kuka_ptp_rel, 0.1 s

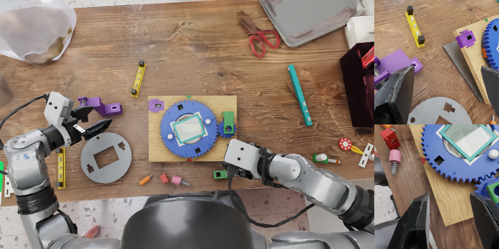R joints -7 -74 14 -55 51 48 14, 180 -90 122, 31 58 -75, 92 -38 8, 39. L joints -16 47 23 -10 -17 63 -66, 292 211 134, 55 -65 -53, -57 -75 33, 67. Camera 106 9 737, 24 -1 -97, -5 -100 0

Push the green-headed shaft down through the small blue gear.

R: PTP_REL {A1 -6.12, A2 0.73, A3 4.01, A4 -0.70, A5 -0.42, A6 4.49, A7 1.62}
R: GRIP(38.2)
L: GRIP(67.9)
